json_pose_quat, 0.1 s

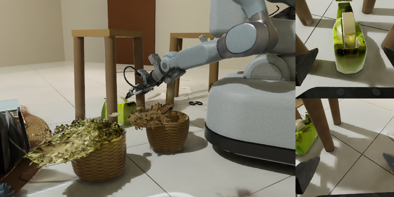R 302 -216 227, 81 10 -58, 13 -99 1, 101. L 418 56 137, 77 -23 -60, -28 -96 1, 101. Camera -152 1068 401, 43 -88 -23, -90 -44 0
{"right": {"position": [0.302, -0.216, 0.227], "rotation": [0.026, -0.887, -0.062, -0.456], "gripper": 0.101}, "left": {"position": [0.418, 0.056, 0.137], "rotation": [0.066, 0.885, -0.124, 0.443], "gripper": 0.101}}

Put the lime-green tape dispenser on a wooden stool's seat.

{"left": {"position": [0.428, 0.055, 0.130], "rotation": [0.063, 0.886, -0.122, 0.443]}}
